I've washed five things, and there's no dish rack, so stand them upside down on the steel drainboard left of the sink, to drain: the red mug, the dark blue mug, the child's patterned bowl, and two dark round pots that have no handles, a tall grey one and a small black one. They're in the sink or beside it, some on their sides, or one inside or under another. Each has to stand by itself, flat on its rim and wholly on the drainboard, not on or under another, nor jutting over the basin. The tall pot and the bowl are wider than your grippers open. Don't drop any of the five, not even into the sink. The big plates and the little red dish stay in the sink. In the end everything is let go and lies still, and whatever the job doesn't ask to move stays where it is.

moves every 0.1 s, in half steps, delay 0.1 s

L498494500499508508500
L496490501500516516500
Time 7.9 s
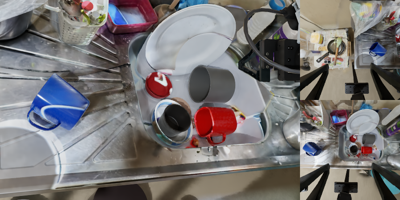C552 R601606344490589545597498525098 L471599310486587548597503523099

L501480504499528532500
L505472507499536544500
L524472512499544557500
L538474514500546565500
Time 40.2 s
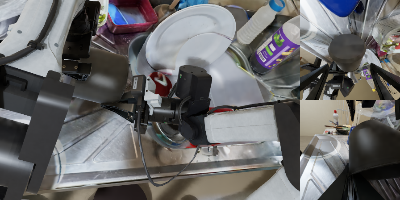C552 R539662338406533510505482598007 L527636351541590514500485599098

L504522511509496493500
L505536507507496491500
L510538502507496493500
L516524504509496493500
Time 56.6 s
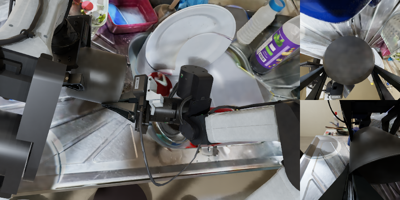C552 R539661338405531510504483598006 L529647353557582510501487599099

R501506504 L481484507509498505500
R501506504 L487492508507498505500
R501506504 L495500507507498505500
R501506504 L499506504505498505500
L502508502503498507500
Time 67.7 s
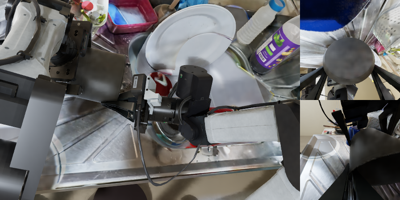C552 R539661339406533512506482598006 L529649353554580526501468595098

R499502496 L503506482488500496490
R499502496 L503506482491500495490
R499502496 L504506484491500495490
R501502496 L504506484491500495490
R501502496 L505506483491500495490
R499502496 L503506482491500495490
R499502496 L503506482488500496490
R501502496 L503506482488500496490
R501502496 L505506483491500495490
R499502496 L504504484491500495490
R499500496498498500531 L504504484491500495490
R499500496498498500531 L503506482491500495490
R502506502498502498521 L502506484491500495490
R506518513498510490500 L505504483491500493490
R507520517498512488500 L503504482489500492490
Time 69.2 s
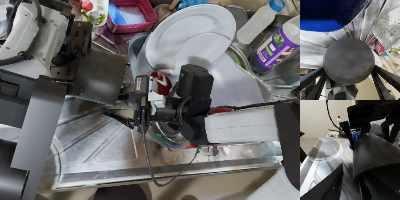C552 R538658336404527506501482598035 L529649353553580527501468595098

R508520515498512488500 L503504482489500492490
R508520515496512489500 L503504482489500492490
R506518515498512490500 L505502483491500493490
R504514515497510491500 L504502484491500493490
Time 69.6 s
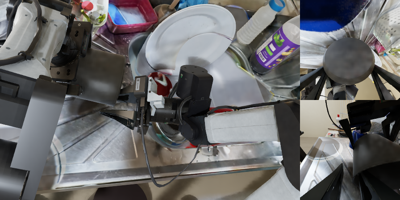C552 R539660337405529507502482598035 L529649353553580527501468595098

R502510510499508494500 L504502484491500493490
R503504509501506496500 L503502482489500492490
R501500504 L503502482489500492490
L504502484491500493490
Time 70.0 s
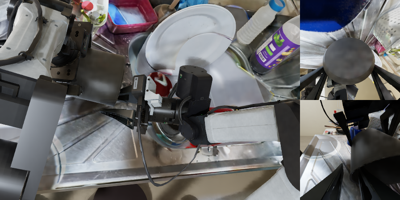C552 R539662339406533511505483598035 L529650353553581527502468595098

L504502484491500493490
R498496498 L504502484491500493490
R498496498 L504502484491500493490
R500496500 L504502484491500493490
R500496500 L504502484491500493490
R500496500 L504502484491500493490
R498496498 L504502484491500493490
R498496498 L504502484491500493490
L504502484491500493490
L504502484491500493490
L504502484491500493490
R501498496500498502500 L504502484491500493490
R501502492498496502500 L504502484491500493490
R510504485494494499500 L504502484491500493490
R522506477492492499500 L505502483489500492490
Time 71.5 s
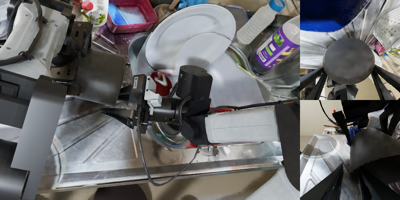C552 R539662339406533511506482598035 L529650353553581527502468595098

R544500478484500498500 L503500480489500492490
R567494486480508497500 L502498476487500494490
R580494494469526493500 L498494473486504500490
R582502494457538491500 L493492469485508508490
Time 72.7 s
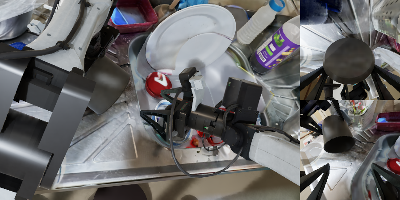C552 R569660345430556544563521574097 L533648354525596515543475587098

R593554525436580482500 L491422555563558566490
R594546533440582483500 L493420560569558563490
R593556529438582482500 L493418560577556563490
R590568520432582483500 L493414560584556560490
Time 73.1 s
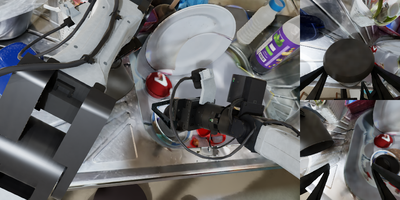C552 R581665350451573548586532539097 L538646355508596528573475564098

R587574514430582483500 L493412560591554555490
R586570509432582483500 L495410560596554549490
R580570504432582481500 L497412556599552542490
R575570498432582481500 L500412553601552538490
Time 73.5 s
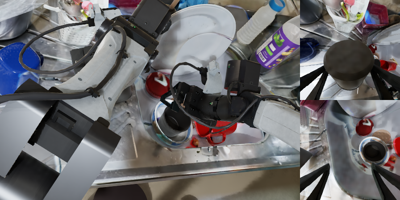C552 R591673356472588539595532497097 L541645354503584554593478530097

R568568490430582481500 L499418546600550532490
R561566483430580481500 L498422536597550527490
R549564481432574479500 L491438529585544523490
R542562478436568480500 L484448524574540518490
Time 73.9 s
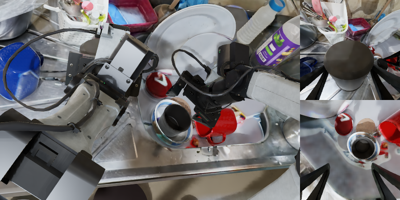C552 R599680361488597522587521456097 L541648353511561579599486497097

R532556477446554482500 L475462531557528513490
R526548476454542485500 L470474534541518510490
R518538473464526486500 L478484537529508509490
R514532472472514487500 L480496535521502507490
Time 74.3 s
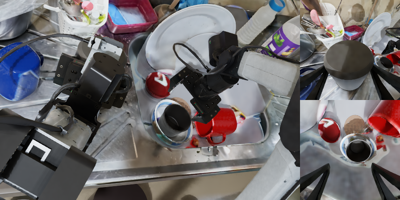C552 R603685364494600507573509433097 L538651354521545587598492480097

R513528466476508488500 L484502526513500506490
R513526466478504488500 L483506516507500507490
R513526466477502490500 L482506509503498507490
R513526468479502491500 L483506507501498506490
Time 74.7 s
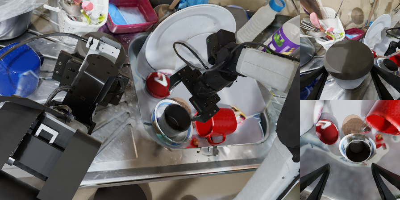C552 R603686364495600505571507429097 L538652357522540589598495479097

R513526468479502491500 L483504505
R513526468479502491500 L483504505
R513522472481500491500 L481504505
R507512479487500494500 L481504505
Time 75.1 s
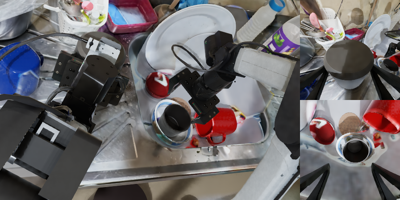C552 R604688362497600500570502429097 L538653357522539589598495478097

R504504488494500497500 L481504505
R501500494 L483504505
L485504504
L490504502
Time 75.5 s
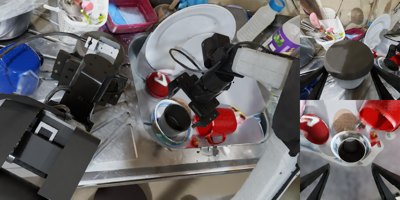C552 R605689360500600496570497429097 L537653357522540589597496478097

L491502503
L494500501
L496500501
R503504507502500500500 L494500501500498502514
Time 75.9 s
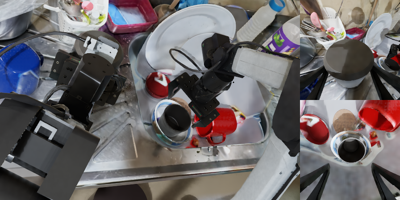C552 R605689360500600496570497429097 L537653358522540589597496478097

R504510511504498501500 L494502501
R509526518506498499500 L491504491495498503500
R513540522508498499500 L496486487502498500500
R513556522506498499500 L500448472509500497500
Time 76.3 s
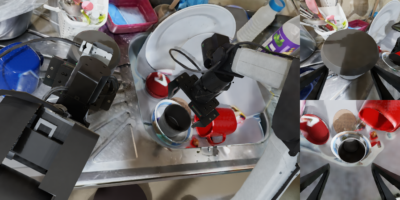C552 R605690360500600496570497429097 L534660355518549585598499480098

R514566516 L502414462513502494500
R513568508 L507376465524502490500
R512566502502498500500 L514348476532504487500
R512552502 L520364491533504485500
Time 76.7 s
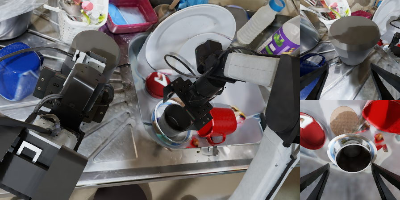C552 R605699361500600496570497429097 L530658347515554583598500481098

R510542504502498500500 L523392497528504486500
R510530502 L524418502524504488500
R508524501 L526428504524506488500
R508518501 L527424508526506488500
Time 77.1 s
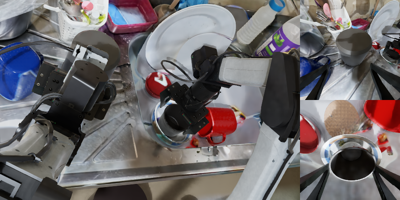C552 R605703360500600495570496428097 L529652346515552584598500482098

R508516501 L529420511526506486500
R508516499 L528416513528506486500
R508516499 L528416513528506486500
R508516499502498500460 L526422512526504486500
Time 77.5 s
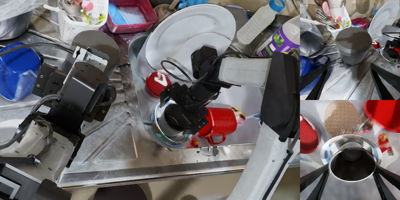C552 R605704361500600495570497428097 L530652345516551584598500481098

R508512501502498500460 L520436513522504487500
R504504503502498500460 L512456514518502491500
R504504501502498500460 L508470513511500494500
R504504501502498500460 L507480509507500495500
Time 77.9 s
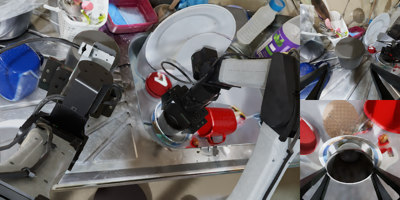C552 R606704360500600495570497428086 L532645346519544588598499480098

R504504501 L505488505505500497500
R504504503 L503490505
R504504501 L503494505
R504504503 L502496502
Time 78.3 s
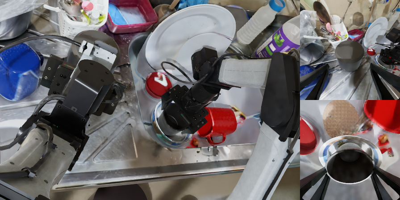C552 R606704360500600495570497429086 L533643346519541589598498480098

R504504503
R504504501
R502504500
R504504501
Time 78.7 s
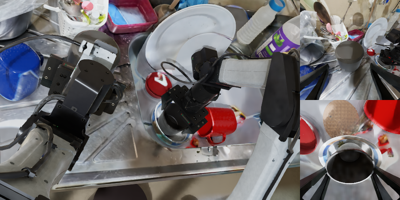C552 R606704360500600495570497429086 L533643347519541589598498480098

R502504500
R502504500
R504504501 L500504500
R502504500 L500504500
R502504498 L500504500
R502504498 L498504498
R502504498 L498506498
R502504498 L498506498
R502504498 L498506498
R502504498 L498506498
R502504498 L498504498
R502504498 L498504498
R502504498 L498504498
R502504498 L498504498
R502504498 L498504498
R502504498 L498504498
R502504498 L498504498
R502504498 L498504498
R502504498 L500504498
R503498492496500499490 L504522486483502493500
R502492484494500501490 L508538475466506485500
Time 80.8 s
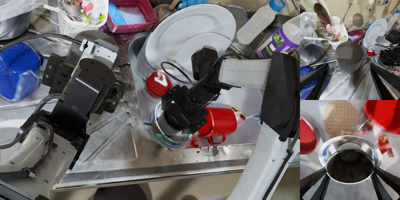C552 R606704360500600495570497429086 L533643347519541589598497480098

R498466490495502503490 L511532467448506470500
R495442493499502506490 L517510466440506458500
R486404502514506516490 L514474474437502448500
R474366514528510529490 L515460470432500441500
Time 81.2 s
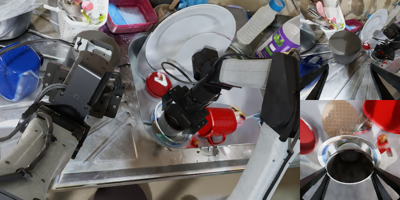C552 R606703360500600495570497429086 L534646343528557578596481480098

R456332511546514544490 L515458466427500438500
R443320501555518553490 L516458460423502437500
R429322475555518563490 L519460458421502437500
R420324469556518567490 L523468459419504437500
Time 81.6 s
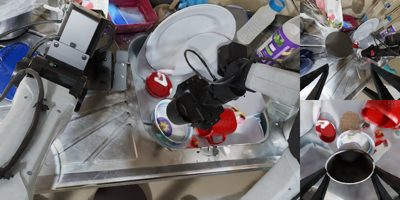C552 R603683359485598514564521426086 L535632344545564562586449491098

R408322467558512572490 L526480462415506436500
R400316468560508572490 L528484462415506436500
R389310471565498575490 L532478466417506435500
R383304474567490577490 L535472471419504435500
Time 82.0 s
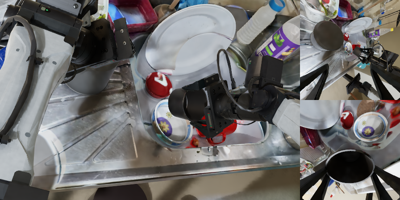C552 R592659351461583540547555431086 L537623343564565542567427510098

R374306474571478578490 L538472480421504433500
R369306474575466576490 L541476486421504433500
R376338475570460570490 L540488492425504438500
R388364477563456562490 L539496496428506440500
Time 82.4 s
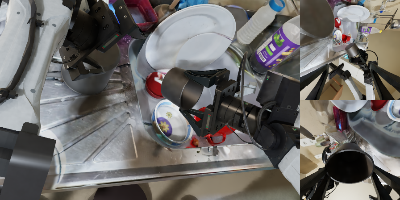C552 R576638347437552557528584454086 L541618343582553522544417535098

R416402483549462548490 L531504497441504452500
R435426486537468536490 L525510498451504462500
R455440491529476525490 L514510498466504474500
R465448491522480518490 L510510500476504482500
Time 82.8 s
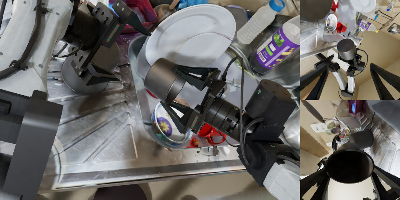C552 R565633344422532554515593467086 L545618344591540510528422555098

R473446490520484513490 L506512501484504487500
R477446490521486511490 L506510501487502490500
R479448489519486511490 L504510503489502490500
R479452489517486509490 L504510503491502491500
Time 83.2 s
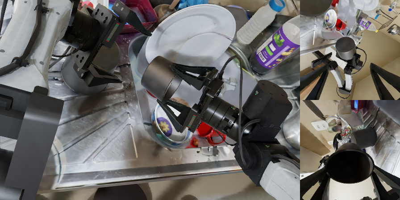C552 R564632345420528554513594469086 L545619344592538509526423559098

R479452489517488509490 L504512501491504491500
R481452489517488509490 L504512501491504493500
R485456492517490509490 L502514500493504493500
R491462495513494506490 L500512502495502495500
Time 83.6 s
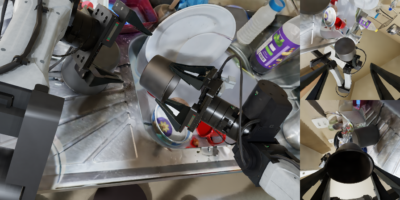C552 R562631344418526552512595472086 L546619344593536507524424560098

R494470497512496504490
R496480497508498501490
R500488502
R502494502
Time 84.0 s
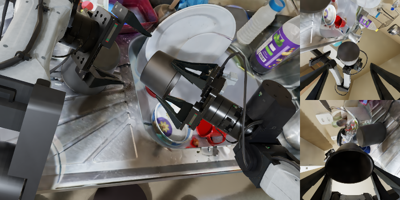C552 R561627343416521550510597477086 L546620344594534506523424561098

R502496502
R502496502
R502496502
R501498504
R501498504
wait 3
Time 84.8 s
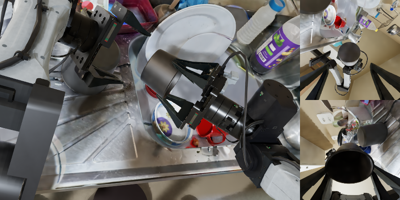C552 R561626343416520551510597478086 L546620344594534506523424561098

R502504502
R502504500
R502504500
R500504500
R500504500
R500504500 L505500505
R502504500 L513500510502498500500
R502504500 L526502516
L542504519
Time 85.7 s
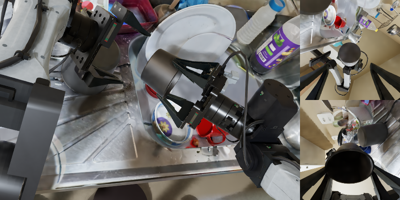C552 R561626343416521551510597478086 L546620345594534507523424561098

L554512516504498501500
L565520512
L562524508500498502500
L557518509
